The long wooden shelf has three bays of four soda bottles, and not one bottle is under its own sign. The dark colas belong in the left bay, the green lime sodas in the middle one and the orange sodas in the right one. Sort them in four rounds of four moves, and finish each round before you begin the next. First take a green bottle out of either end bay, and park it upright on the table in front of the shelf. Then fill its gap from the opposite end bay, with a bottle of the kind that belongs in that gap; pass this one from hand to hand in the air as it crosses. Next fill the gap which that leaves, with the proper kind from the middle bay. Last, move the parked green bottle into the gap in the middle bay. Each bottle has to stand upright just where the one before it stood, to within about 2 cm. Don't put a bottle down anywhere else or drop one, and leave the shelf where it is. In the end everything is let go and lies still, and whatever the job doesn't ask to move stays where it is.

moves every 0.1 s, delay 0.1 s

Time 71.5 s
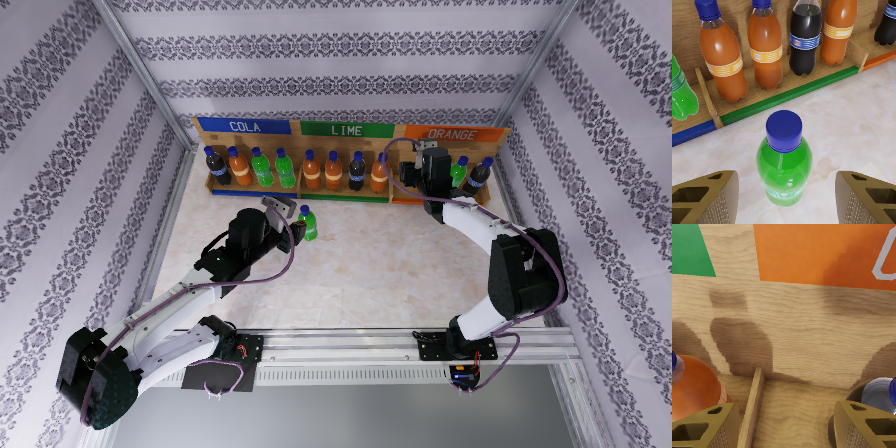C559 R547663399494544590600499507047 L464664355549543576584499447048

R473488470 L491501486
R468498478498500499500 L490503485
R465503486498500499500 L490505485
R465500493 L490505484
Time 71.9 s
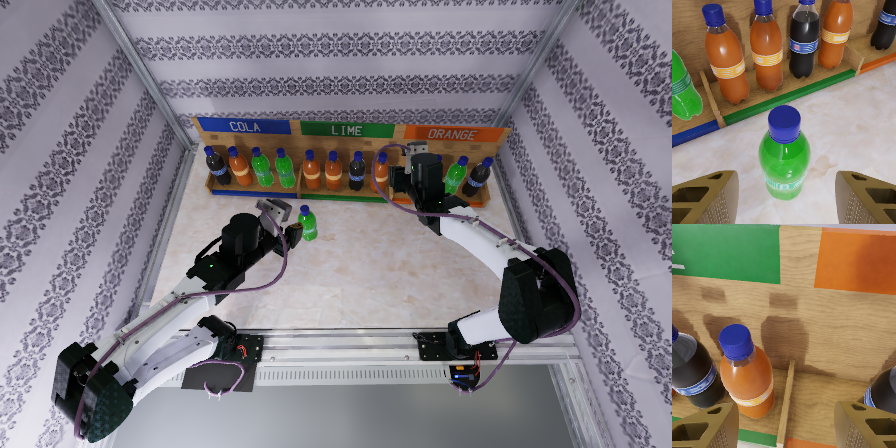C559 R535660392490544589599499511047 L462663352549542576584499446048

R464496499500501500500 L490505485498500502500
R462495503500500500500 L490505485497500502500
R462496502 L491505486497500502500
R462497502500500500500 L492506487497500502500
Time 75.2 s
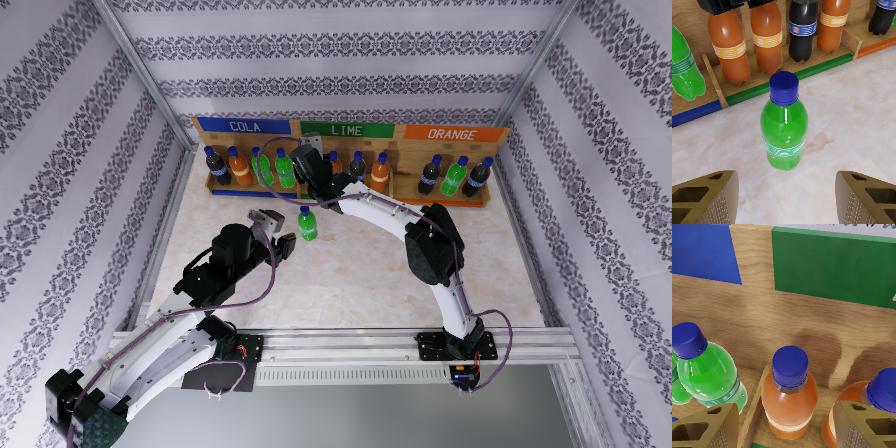C559 R472660403482543589598500520047 L458664346549545575584499446048

R502505502
R501502501
hold
hold
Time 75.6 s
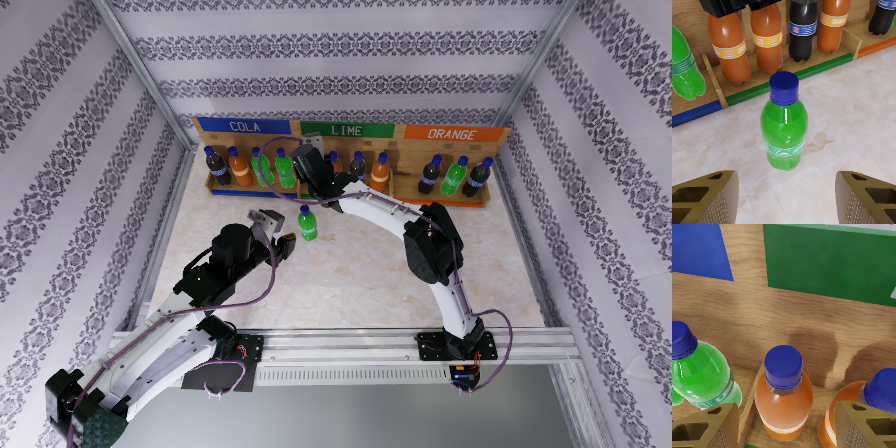C559 R473662404483544588598499519047 L458664346549545575584499446048

hold
R495505509500498499500
R491509516500497500500
R490512520500496500500
R493514518499496500500
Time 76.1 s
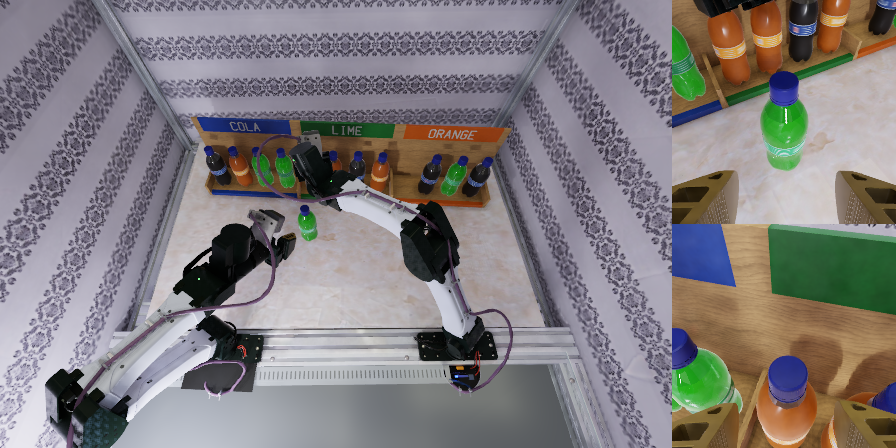C559 R472663408482543588598498520047 L458664346549545575584499446048

R493509515499497500500
R492503512
R493501509
R495504507
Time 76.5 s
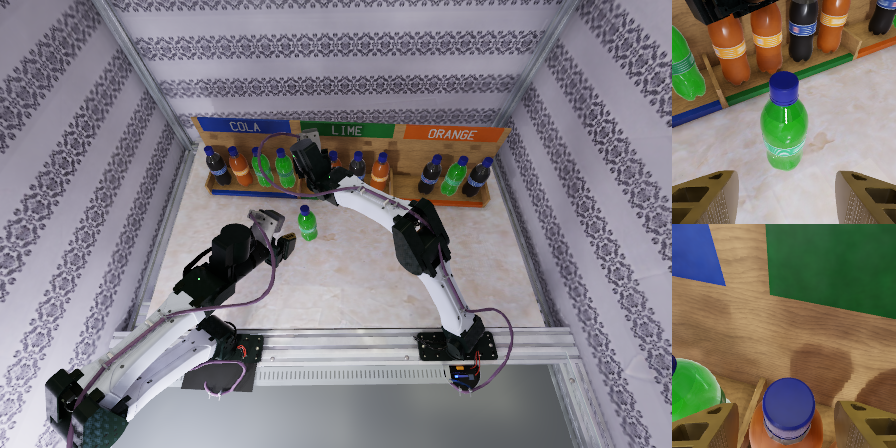C559 R470666413482543588598498521047 L458664346549545575584499446048

R496506506
R498507507499500500500
R500506507
R500505506499501501500
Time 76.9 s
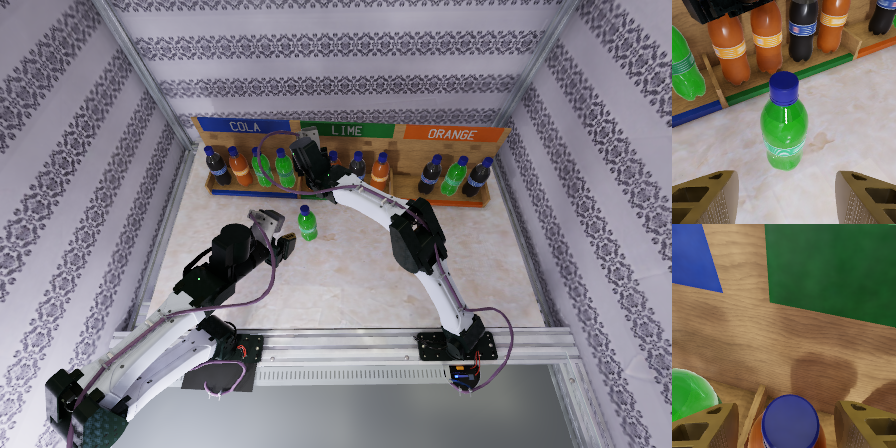C559 R470667415482544588598498521047 L458664346549545575584499446048

R501504504
R500502502
R499502500
R498502500
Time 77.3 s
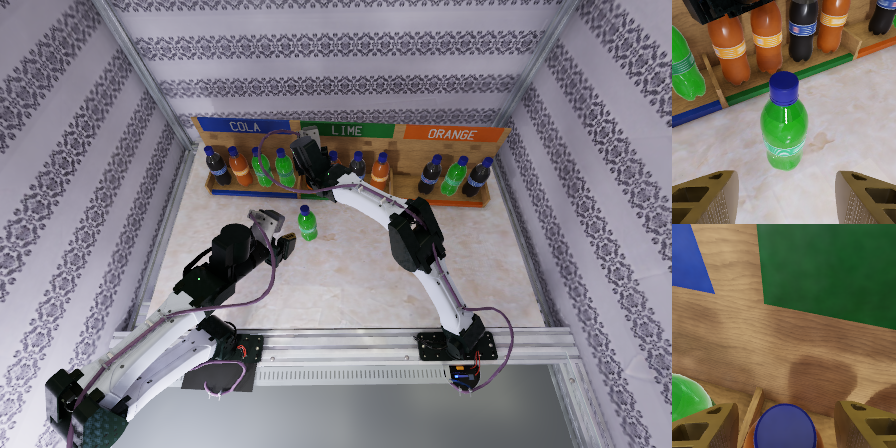C559 R471668416483544588598498520047 L458664346549545575584499446048

R498501500
R498502500
R498502500
R499502500
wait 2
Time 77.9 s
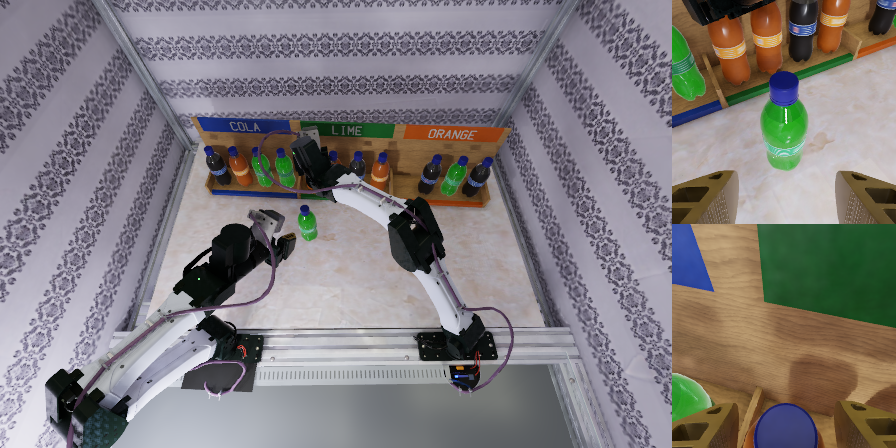C559 R471668416483544588598498520047 L458664346549545575584499446048

hold
R500500500500500501460
R500500501501500501460
R500500501501500500472
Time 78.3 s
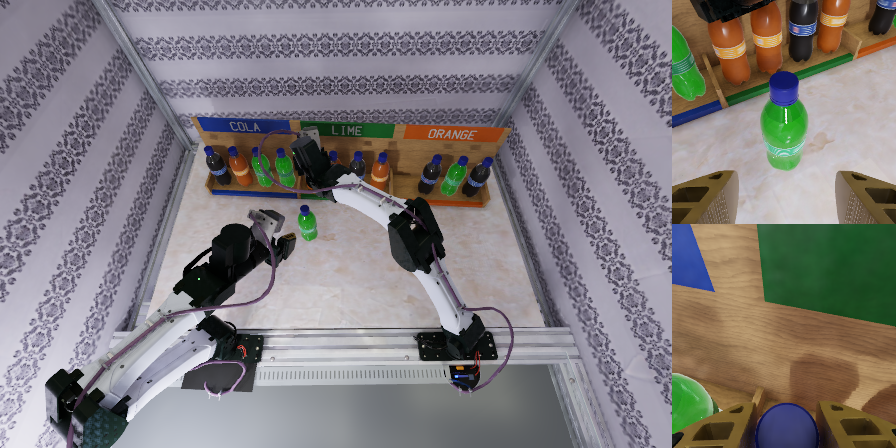C559 R470668416482544588598498520029 L458664346549545575584499446048

R500500501501500500472
R500500501501500500472
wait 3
R498485503504501503490
R497470505508501507490
R497469506508501507490
R497456501508501507490
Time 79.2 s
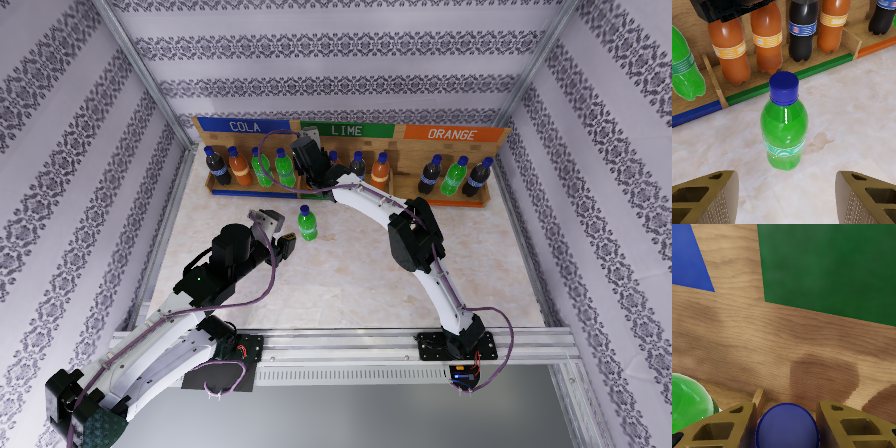C559 R470668416482544588598499520029 L458664346549545575584499446048

R497444496507501506490
R497439483507501506490
R496435471507501506490
R498439459507502506490
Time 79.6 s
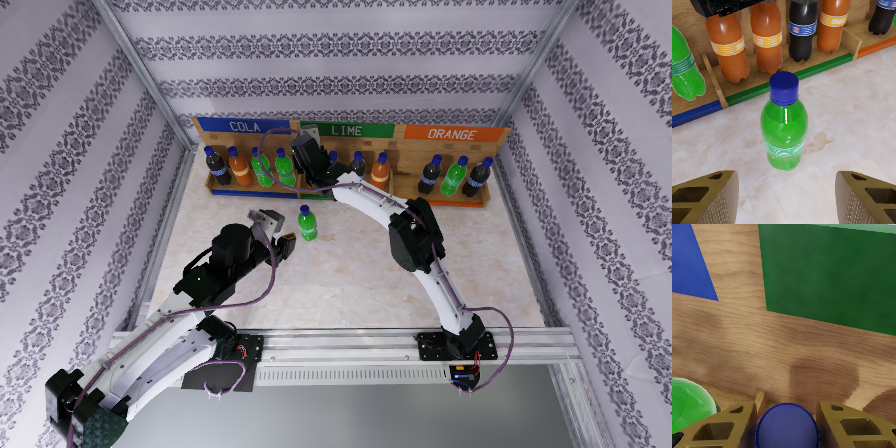C559 R470667415482544588598499521029 L458664346549545575584499446048

R499438462507502507490
R501435460509503508490
R512435462510505509490
R523440459510506508490
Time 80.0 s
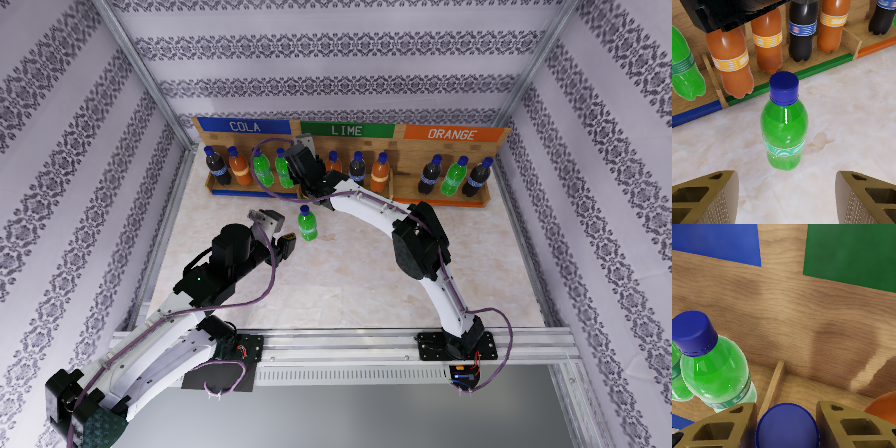C559 R468666403480548586597497524029 L458664346549545575584499446048

R533439467511507509490
R524435481512506511490
R528434487513507512490
R534437493513507512490
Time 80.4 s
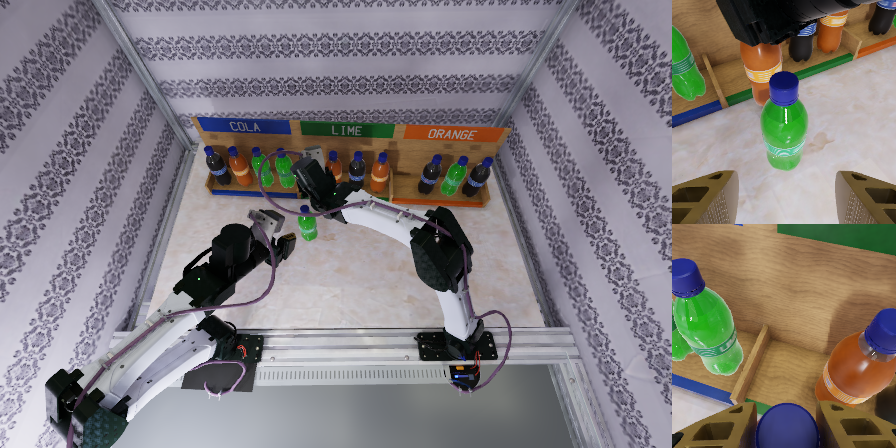C559 R475664394482548586597497523029 L458664346549545575584499446048

R545444492512507510490
R551445497512507509490
R552444500512507510490
R549445500512505510490
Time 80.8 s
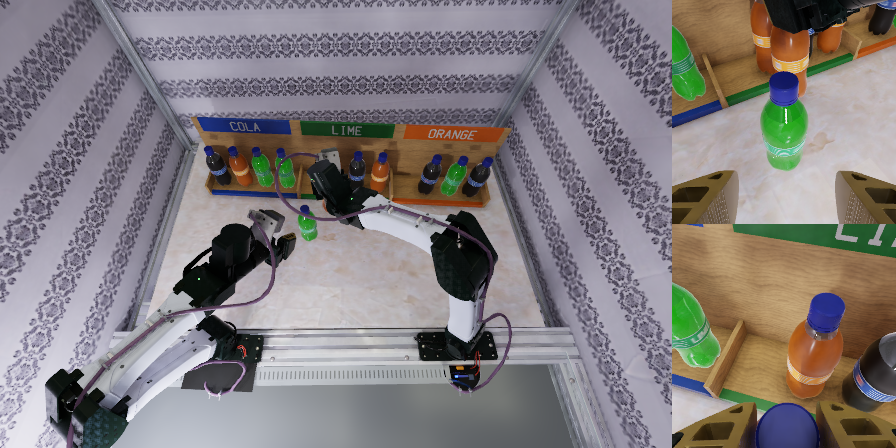C559 R489664392486548587598497517029 L458664346549545575584499446048

R545447497512503509490
R542449496512502508490
R542451496512502507490
R542453496512502507490
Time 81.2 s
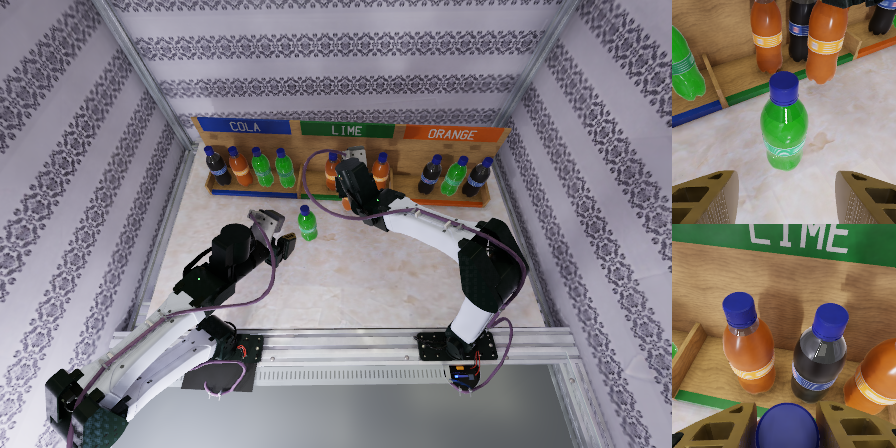C559 R505662391490547588599498513029 L458664346549545575584499446048

R542454496512502507490
R542454496512501506490
R541455496512501506490
R541455496512500506490
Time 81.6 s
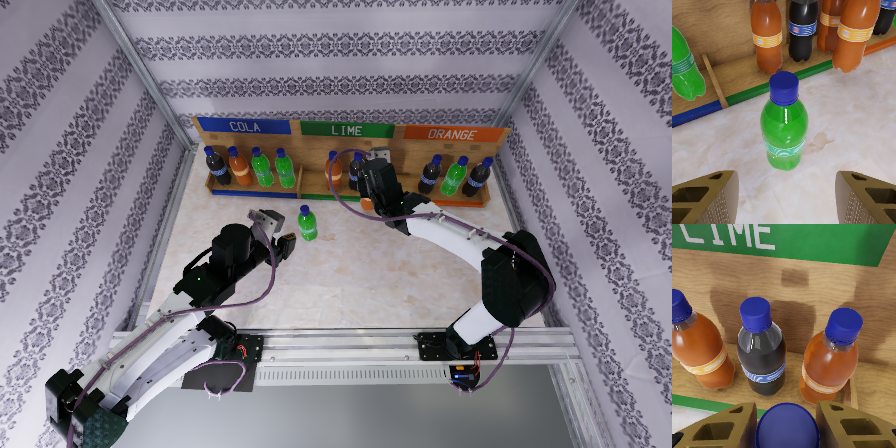C559 R520661390493547588600499509029 L458664346549545575584499446048

R540456496512500505490
R539457497512499505490
R539458497513499504490
R537460504513498503490
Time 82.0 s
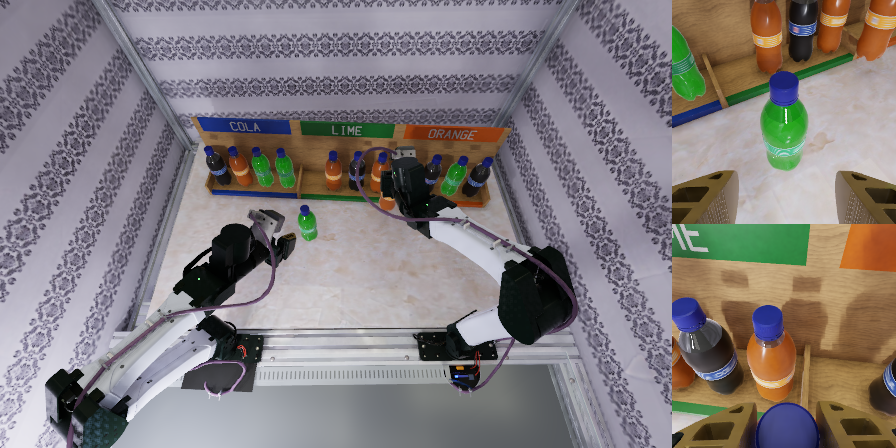C559 R535660389496547588600500505029 L458664346549545575584499446048

R535460511513498503490
R525460524513497503490
R515460532513496502490
R503461542513496502490
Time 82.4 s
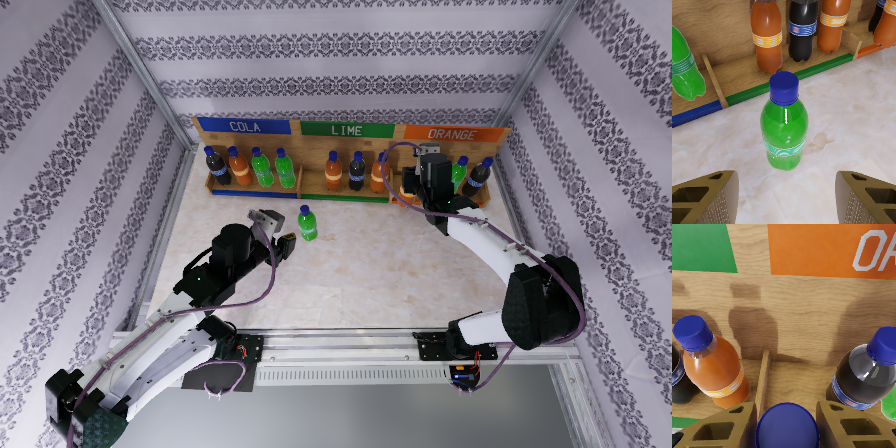C559 R548660393498547588600500502029 L458664346549545575584499446048

R496459549514495502490
R494462547515496502490 L504494505
R495467542515496502490 L507489511501499500500
R495476531515497502490 L511490518
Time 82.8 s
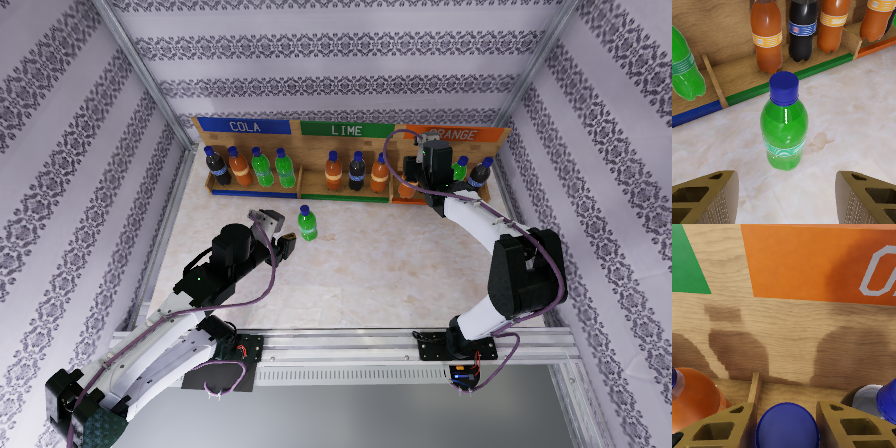C559 R549664406497547588600500504029 L459663347549545575584499446048

R495481521515497502490 L513492522
R495477515515498502490 L512496520
R496477509512498502490 L509496517
R497480505509498501490 L508491514504499497500
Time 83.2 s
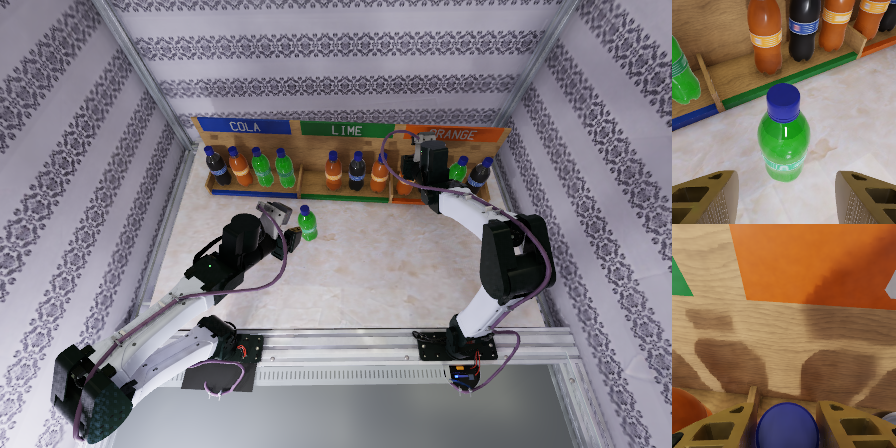C559 R549668410495545589600500505029 L462666352548548574584499446048

R498485502507499500490 L507490513504499497500
R498487501505499500490 L506492511504499498500
R498490500504499500490 L505493510503499498500
R498493500503499500490 L505493510503499498500
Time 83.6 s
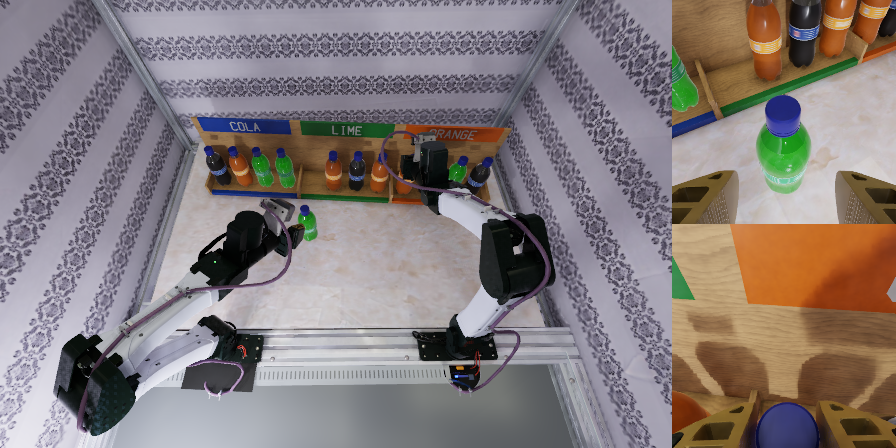C559 R549668410495544589600501505029 L463665354548546575584499446048

R498496499502499499490 L505494510
R499499498501499499490 L505494510
R499499498 L504493508
R499499498 L503492507
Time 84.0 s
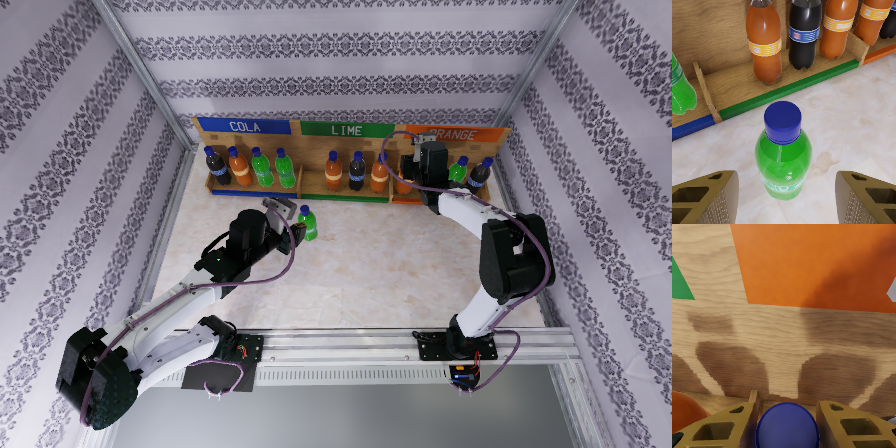C559 R549668410495544590600501505029 L464666355548546575584499446048

R499499498 L502492506
R499499498 L502493505
R499499498 L502494505
R499499498 L502494505
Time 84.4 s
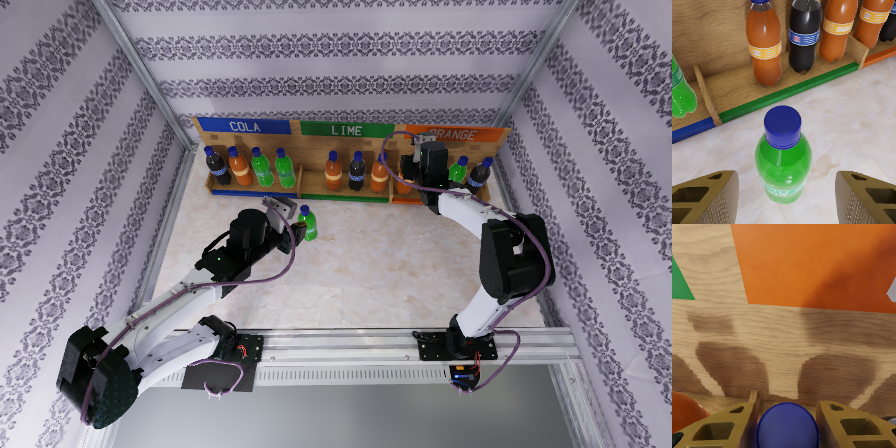C559 R549668410495544590600500505029 L465665356548545575584499446048

R499499498 L501495504
R499499498 L501496503
R499500498 L500498501
R499500498
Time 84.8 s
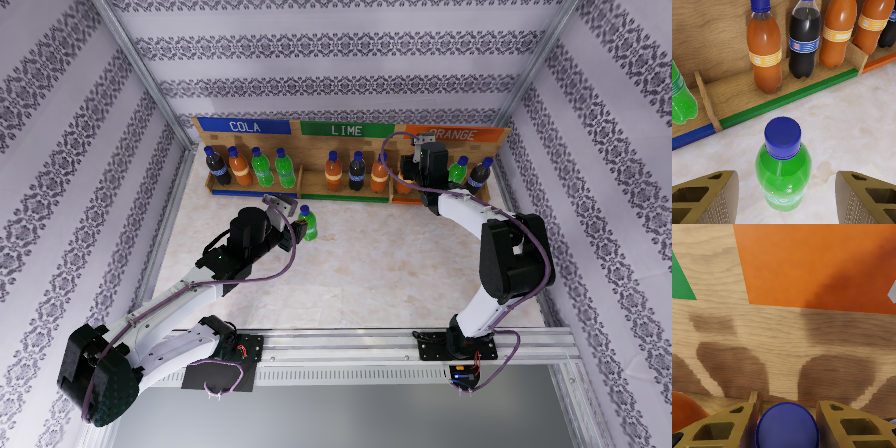C559 R548668410495543590600500506029 L465664357549544576584499446048

R499500498
R499500498
R499500498
R497492498501499501520 L506508510
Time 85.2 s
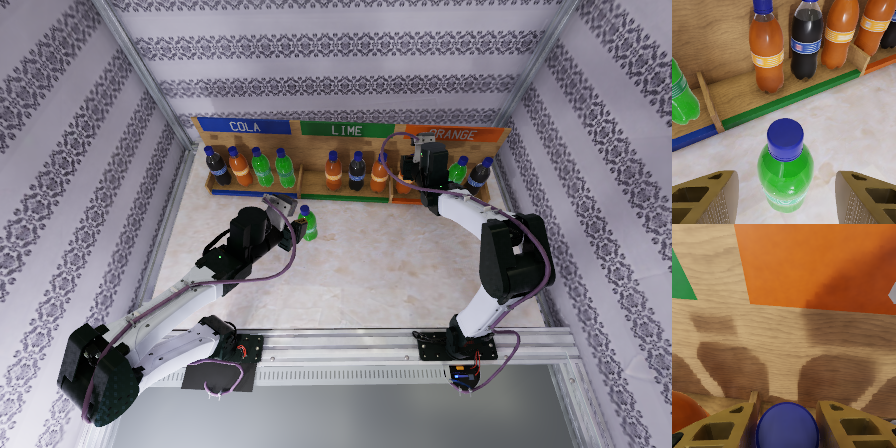C559 R548668410495543590600500506029 L465664357548544576585499447048

R494484499503498501520 L512515520
R495484499503498501518 L517519527
R496484499503498502500 L518515529
R496471498503499502500 L514503523503501498500
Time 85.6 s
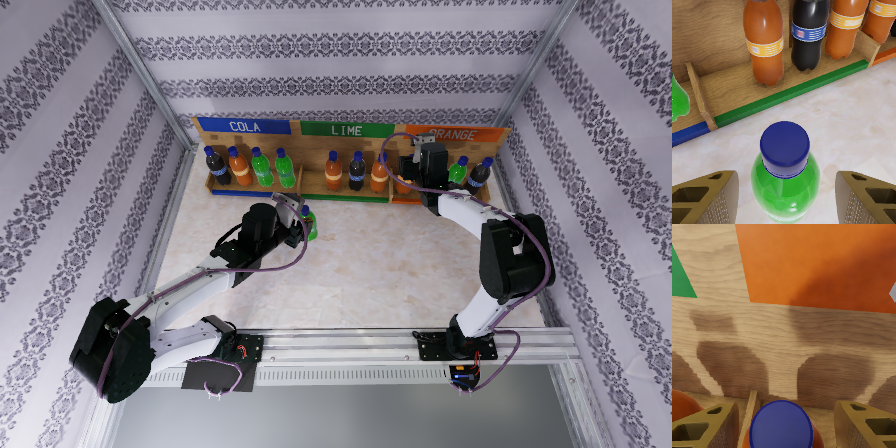C559 R548668410495543590600499506047 L469672363547548574585499447048

R497459497503499502500 L510495518504500497500
R497449490503499502500 L506492510504501497500
R497442485504499502500 L503495505502501498500
R498449473504499502500 L502499502
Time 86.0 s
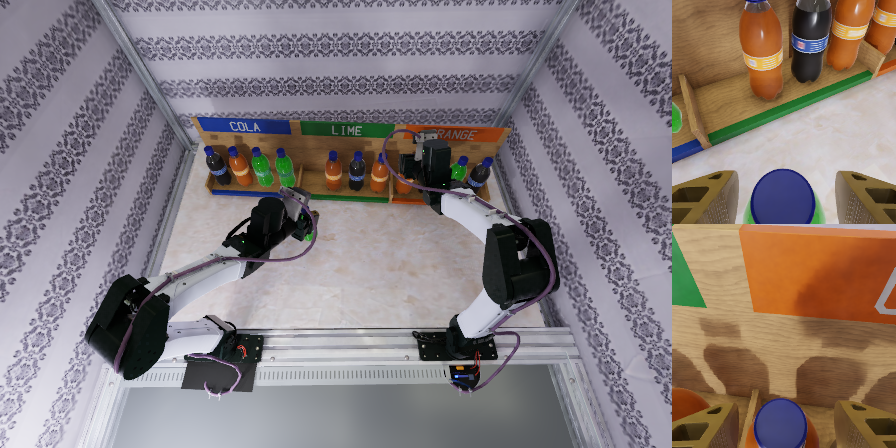C559 R549661407494543590600500506047 L472671367548544576585499447048

R498462464503500502500
R502477458501501501500
R508492456498503500500 L500502500
R521500463496505500500 L500502499
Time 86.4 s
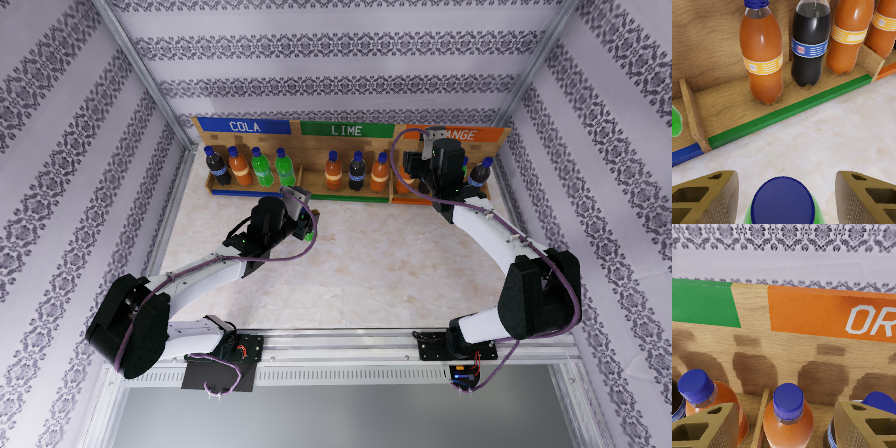C559 R549651396492539592600500509047 L472671368548544576585499447048

R531501470497507500500
R539502480497508500500 L500502500500500500460
R546504487498508501500 L500502500500500500460
R543504492498507501500 L500502500500500500472
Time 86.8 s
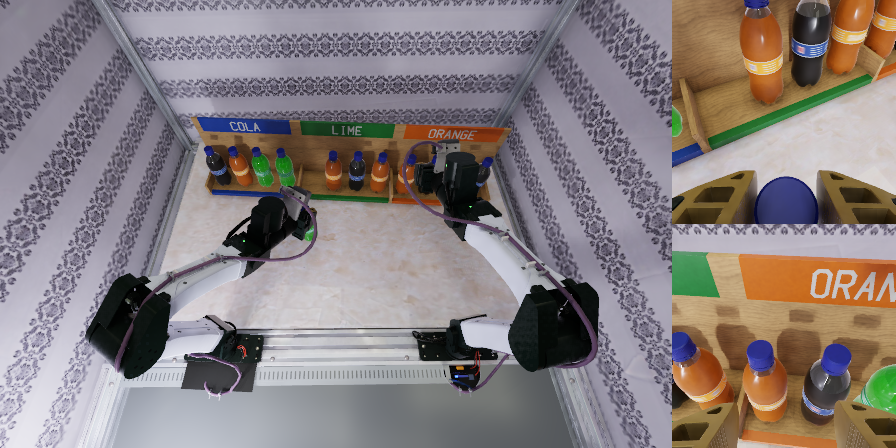C559 R559652388500541591600500501047 L472671368548544576585499447029

R537505493498505501500 L499502500500500500472
R530501494499503501500 L500502500500500500472
R528499494500503501500
R525498496500502501500 L502489503504500498490
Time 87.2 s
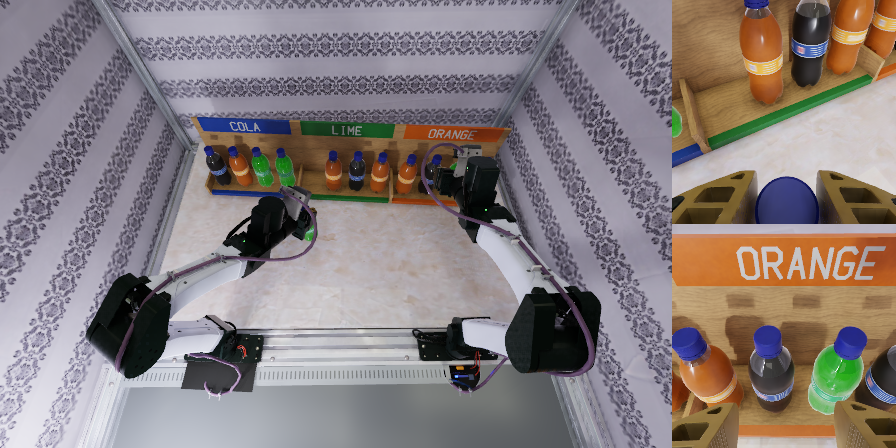C559 R572656386507544590600499493047 L472671368548544576585499447029

R522498498500502501500 L504476507508500495490
R519498501501501500500 L504463510508500495490
R517500504501501500500 L503450514508500495490
R514503508 L502440523508498495490
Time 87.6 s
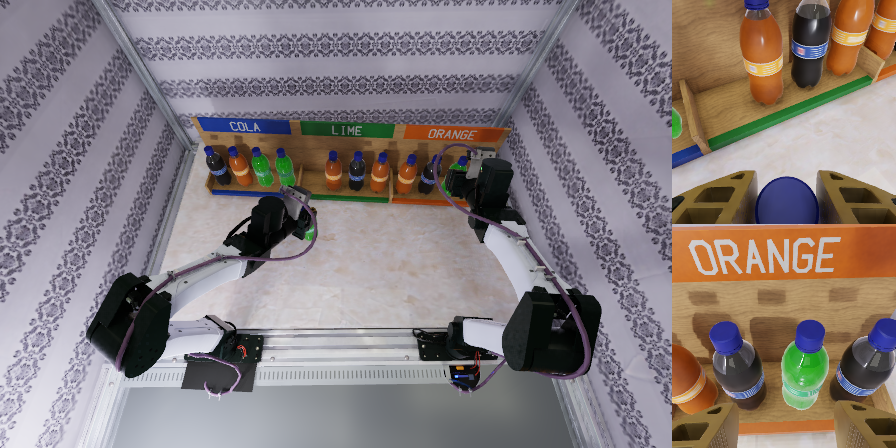C559 R580657385510545589599499489047 L472669369548543576585499447029

R511503512 L501437529507496496490
R508504515 L498450534505493497490
R507502516 L496468537502490499490
R505498517503500501500 L493482540500487500490
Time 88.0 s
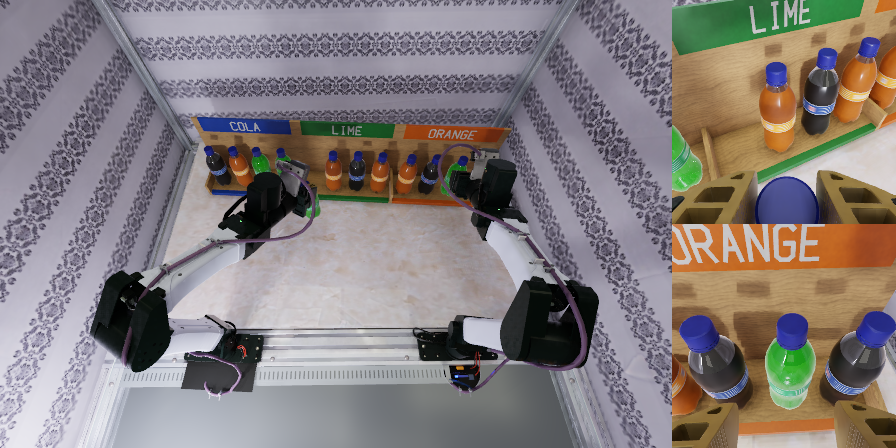C559 R583661388511547588599499489047 L473654380546536581587499451029

R504495518504500501500 L491486542500484499490
R503492518504500501500 L490483545502482498490
R503489518505500501500 L490477547503482497490
R503485518506500501500 L490475548505483497490
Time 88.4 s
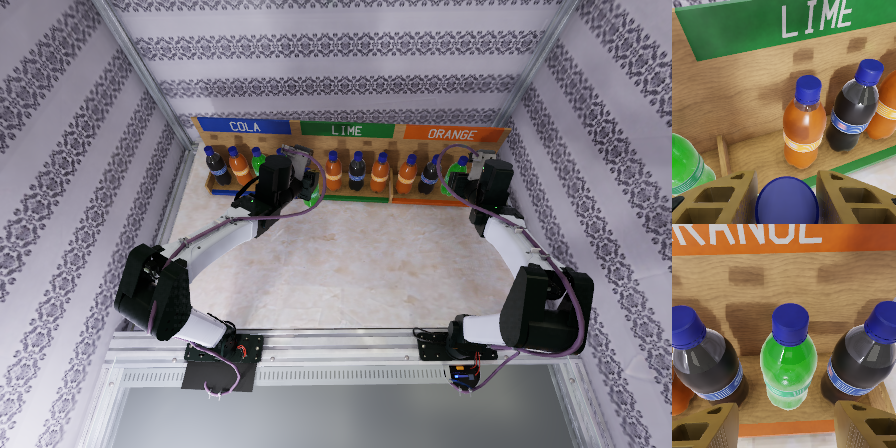C559 R583666390510549587599499489047 L473656393535541584592499461029

R503482519507500501500 L491474548505485496490
R503480517507500501500 L492477546505488497490
R503480515506500501500 L494479546504491497490
R502480513506500501500 L495488541504494498490
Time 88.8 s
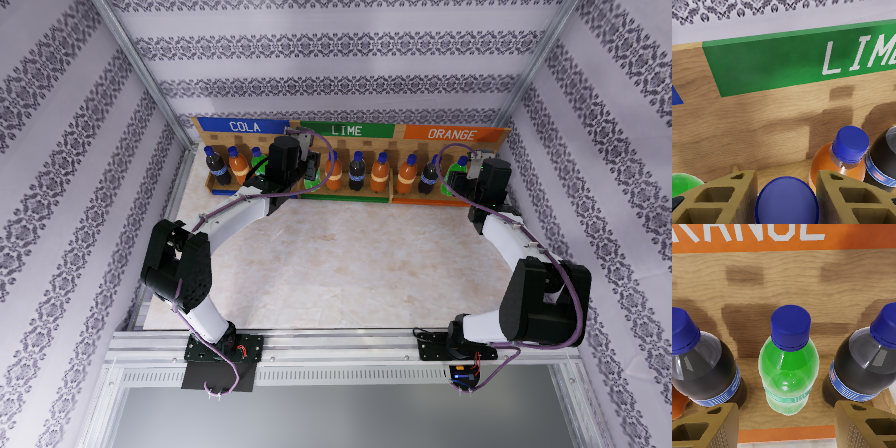C559 R583666391510548587599499489047 L473655408528540587595499470029

R502481512506500501500 L496495537504495498490
R502483512505500501500 L497505524504497498490
R502483511505500501500 L500507515505498498490
R502485509505500501500 L501498509507499497490
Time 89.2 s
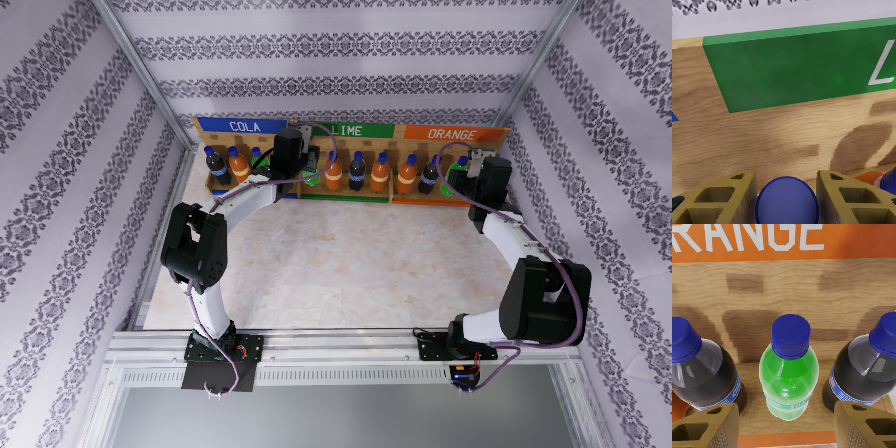C559 R584664393510547588599499489047 L472664416524544587596500474029

R502490505503500501500 L501493505507499497490
R501496502 L500494502505499498490
L500498501503499499490
L499501500502499499490
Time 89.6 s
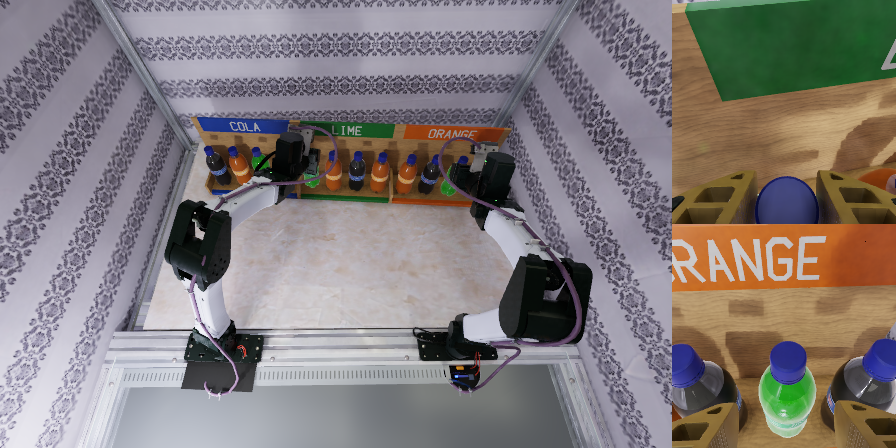C559 R584661395510544589599499489047 L472665416524543587596500474029

R500502500 L499502500501499499490
L499502500501499500490
L499500500
L499503499500499500490
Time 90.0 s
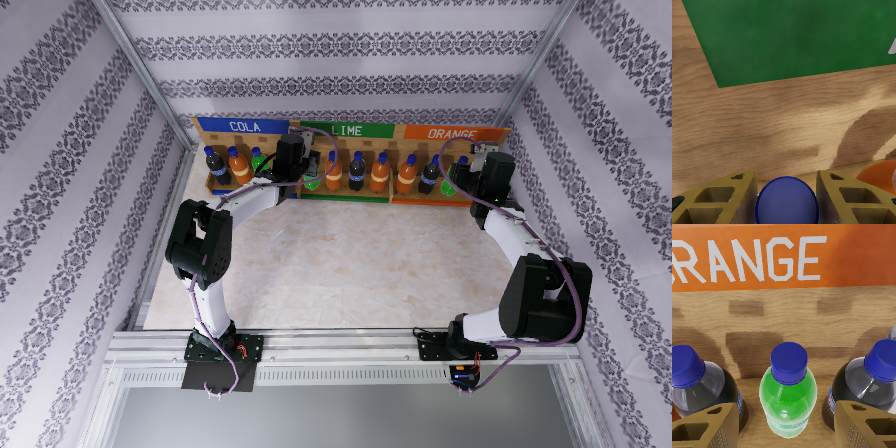C559 R584661395510544589599500489047 L472667416524544586596500474029

L499505499
L499505499
L499505499
L499505499
L499505499
L499504499
L499504499
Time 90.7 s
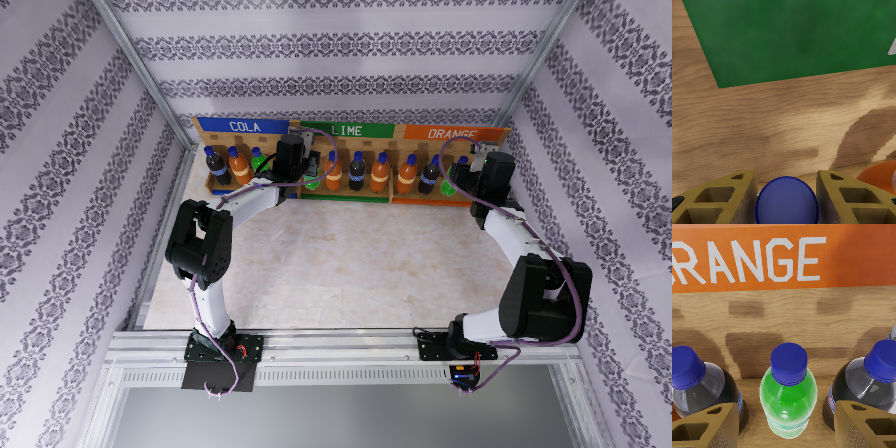C559 R584661395510544589599500489047 L472667416524544587596500474029

L499505499
L499505499
L499504499
L499504499
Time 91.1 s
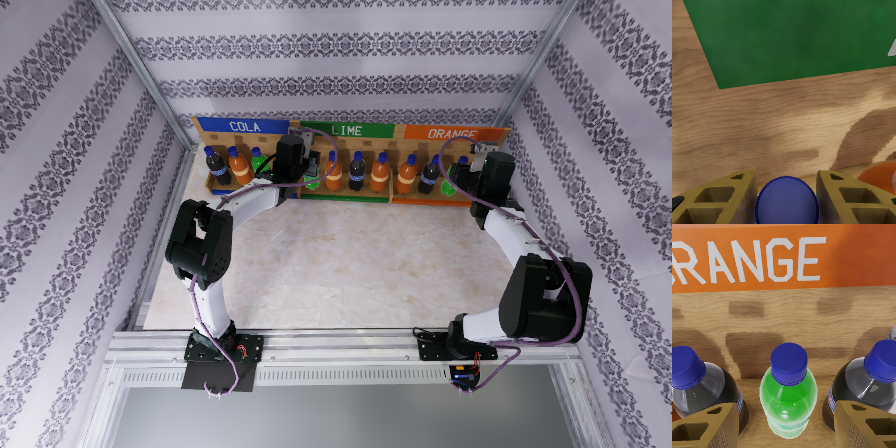C559 R584661395510544589599500489047 L472667416524543587596499474029

L499504498
L499504498
L499504498
R502506511 L501493499501501499520
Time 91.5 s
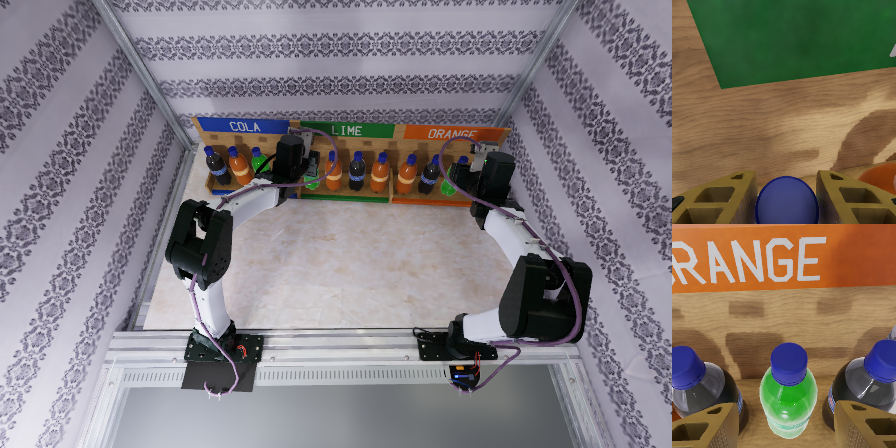C559 R584661395510544589599500489047 L472667416524543587597499474029

R504512524 L504482499503501498520
R505516532 L504483499503501498518
R505515534 L504483499503501498500
R504505526504500499500 L502471499503501498500
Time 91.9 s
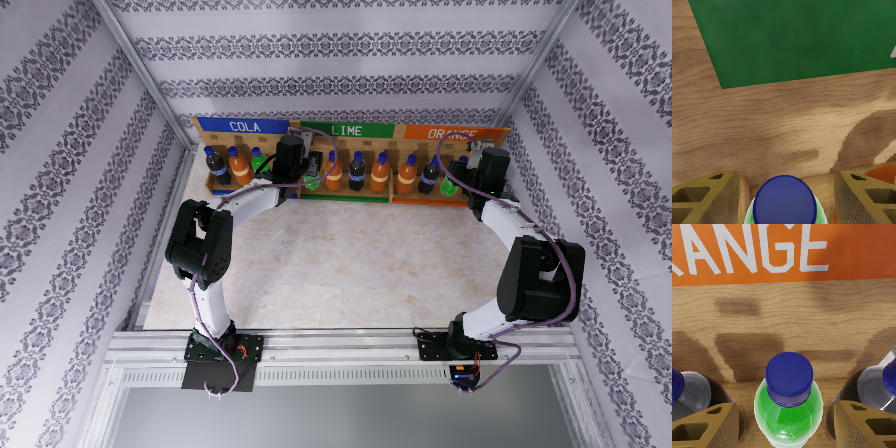C559 R585669402509549587599500489047 L471667416524543587597499474047

R503495521506500499500 L501459498503501498500
R502490513507500499500 L499449491503501498500
R501489509506500499500 L498439484503501498500
R501492506505500499500 L494439471504501498512
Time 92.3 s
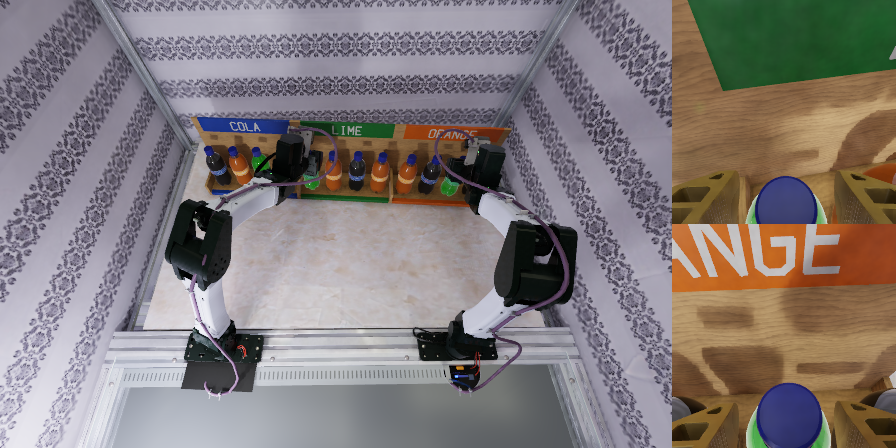C559 R586669406510547588599500489047 L471665415523544587597499475047

R501494505504500499500 L492443462505500498512
R501494505504500499500 L489457456505500498507
R501495504504500499500 L486476452
R501495504503500499500 L479490460502499500500
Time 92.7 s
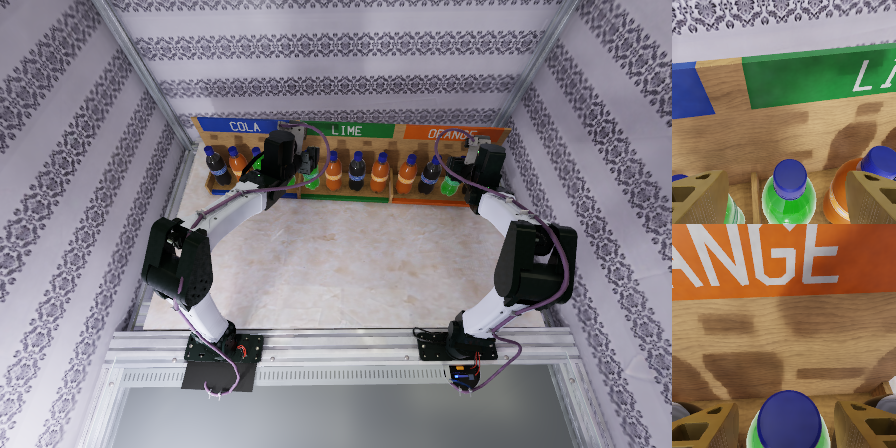C559 R586668407510546588599500489047 L467653404523540589597499475059

R501497502 L472493468504498499500
R500499501501500500460 L466492480506498498500
R500500500500500500460 L462488490509498497500
R500501500500500500472 L460485499512497497500
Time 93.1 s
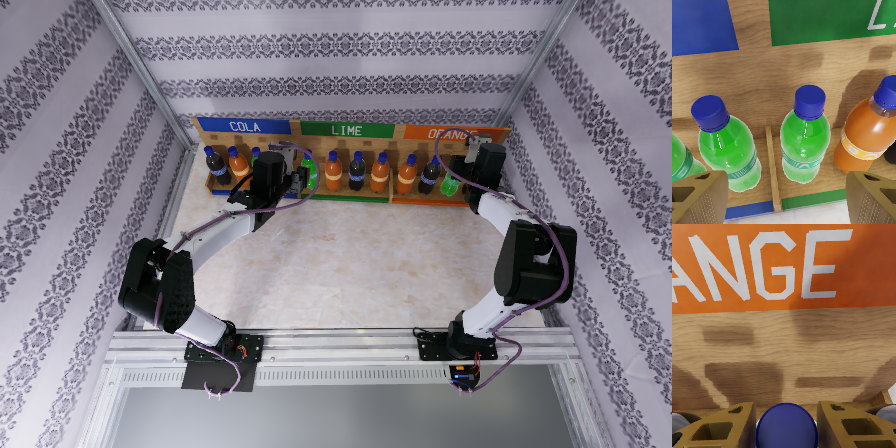C559 R586667407510544589599500489029 L457661395518543588598500480059

R500501500500500500472 L463485500513499497500
R500501500500500500472 L468485499514501498500
L468483500514502498500
R501487504505500499490 L469481500515502498500
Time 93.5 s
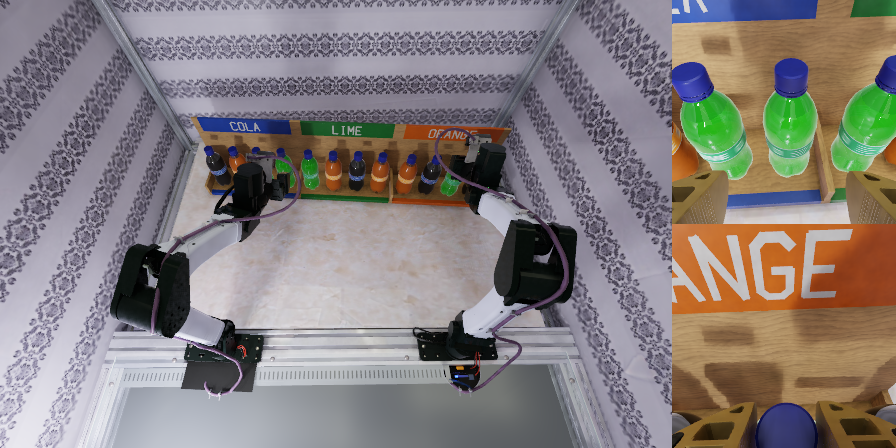C559 R586667407510544589599500489028 L443668395512540591599499487059

R501472508510500498490 L469480501516503498500
R501459504510500498490 L470481500516503499500
R501446499510500498490 L471481501516503500500
R499441486510500498490 L474482502515503500500
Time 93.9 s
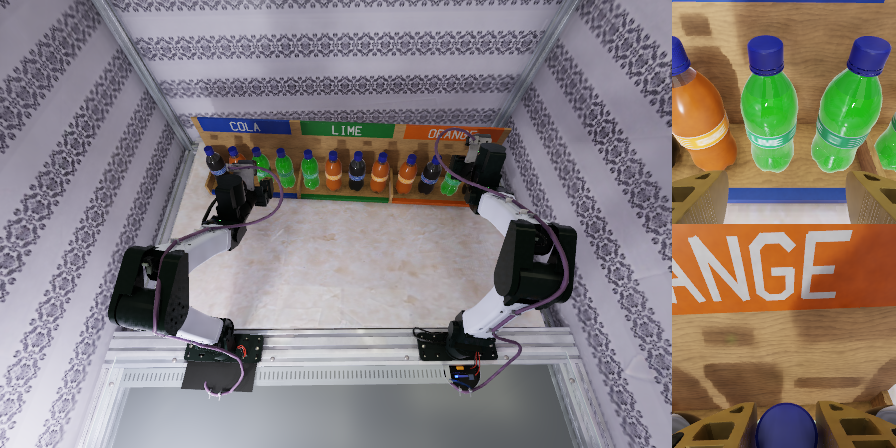C559 R586667408510544589599500489028 L429672394508534594600497492059

R498438473509500498490 L476485503514503501500
R496443460509500499490 L479490503513504501500
R494456452508500499490 L480494503511504502500
R486477451505498499490 L483494504510504502500
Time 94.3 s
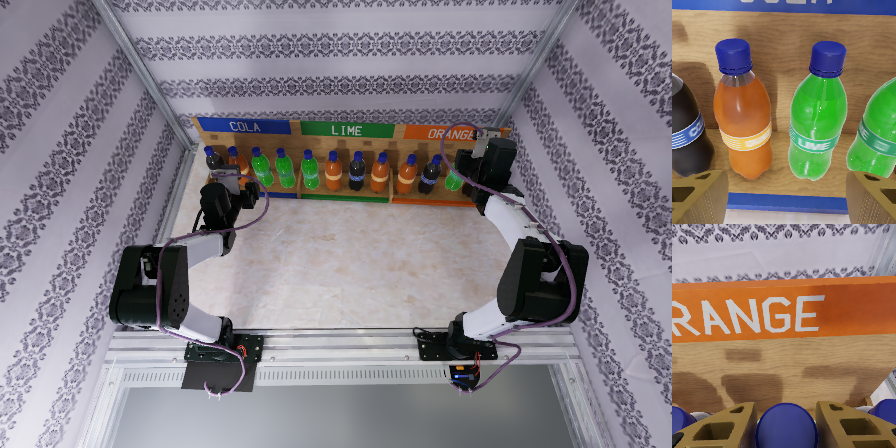C559 R585653400511537592599500489028 L419673394505526596600496495059

R479490454502496500490 L485491505510504502500
R469492461501494500490 L488490508510504503500
R462488465503492500490 L490492510508504503500
R455485471505490500490 L493492513507504503500
